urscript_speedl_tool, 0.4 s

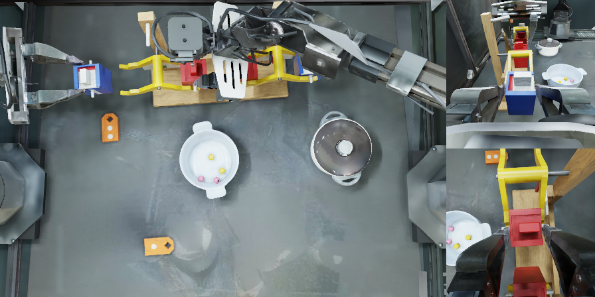R -53 692 219, -59 81 -3, -6 0 100, 40. L -257 669 200, 94 34 10, 9 5 -99, 40. Camera 857, -1 99 12, 100 1 0

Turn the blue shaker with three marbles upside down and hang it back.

speedl(in_tool([0.000, 0.000, 0.000, 0.00, 0.00, 0.00]), a=5) # right
rq_move(255) # right
speedl(in_tool([0.110, -0.003, -0.027, -0.06, 0.67, -0.07]), a=5) # left
rq_move(255) # left
